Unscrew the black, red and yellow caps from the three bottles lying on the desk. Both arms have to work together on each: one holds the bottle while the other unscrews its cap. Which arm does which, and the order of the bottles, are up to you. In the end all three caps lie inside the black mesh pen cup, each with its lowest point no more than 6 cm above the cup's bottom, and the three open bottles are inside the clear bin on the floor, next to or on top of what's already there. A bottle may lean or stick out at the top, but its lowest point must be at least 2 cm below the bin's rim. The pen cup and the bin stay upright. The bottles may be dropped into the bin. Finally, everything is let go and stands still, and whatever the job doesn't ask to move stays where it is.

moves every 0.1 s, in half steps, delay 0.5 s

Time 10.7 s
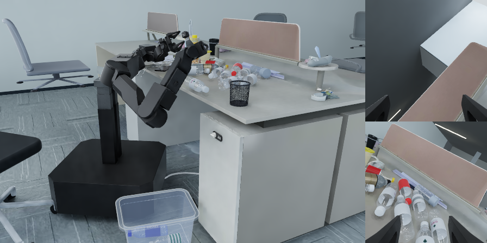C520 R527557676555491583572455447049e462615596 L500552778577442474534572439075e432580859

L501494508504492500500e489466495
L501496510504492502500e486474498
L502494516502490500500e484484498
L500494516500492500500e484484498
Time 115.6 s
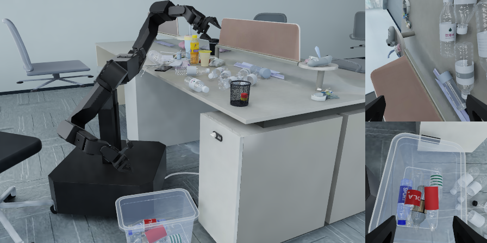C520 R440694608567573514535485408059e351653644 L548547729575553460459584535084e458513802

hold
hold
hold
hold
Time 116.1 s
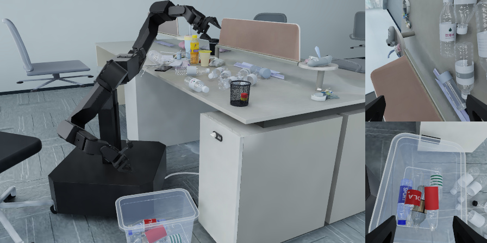C520 R440694608567573514536485408059e351653644 L548547729575553460459584535084e458513802

done
